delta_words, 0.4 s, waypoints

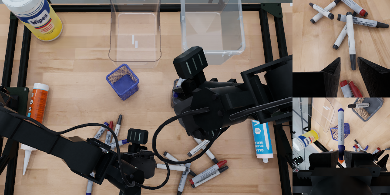R 74 496 123, -54 79 28, 40 53 -75, 12. L 10 714 -40, 63 77 -3, -13 7 -99, 27. Camera 773, 0 98 22, 100 0 0

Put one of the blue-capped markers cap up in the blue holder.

R left 68 down 1 away 64 tipnear 21 cw 38 tipleft 18 close 12 L right 5 down 12 near 10 tipnear 4 ccw 1 tipleft 2 open 1
